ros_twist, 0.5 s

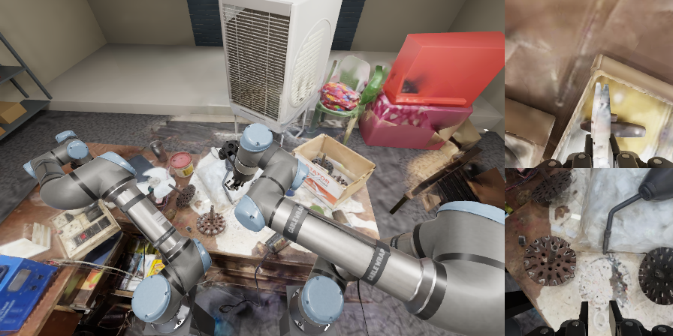R 346 6 309, 21 22 -95, 68 -73 -2, 21. L 563 773 12, -21 -18 -96, 91 -40 -12, 16. Camera -126 -59 955, 65 2 -76, 1 -100 -1

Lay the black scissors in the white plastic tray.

right_twist: {linear: {x: 0.000, y: 0.000, z: 0.000}, angular: {x: 0.00, y: 0.00, z: 0.00}}
right_gripper: {position: 0.021}
left_twist: {linear: {x: 0.001, y: 0.000, z: 0.000}, angular: {x: 0.00, y: -0.01, z: 0.00}}
left_gripper: {position: 0.000}
